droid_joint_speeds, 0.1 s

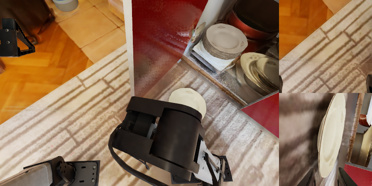R joints 66 127 38 -45 58 45, 182 -167 44, 63 -68 -38, 31 -24 92, 28. L joints 13 77 99 -84 6 11, 275 278 385, 48 0 -88, 2 -100 1, 98. Camera 50 -5 619, 42 -3 -91, -3 -100 2

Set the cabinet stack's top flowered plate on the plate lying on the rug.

[-0.14, -1.13, -0.24, -0.49, 0.20, -0.45, 0.71, 0.00, 0.00, 0.00, 0.00, 0.00, 0.00, 0.00]
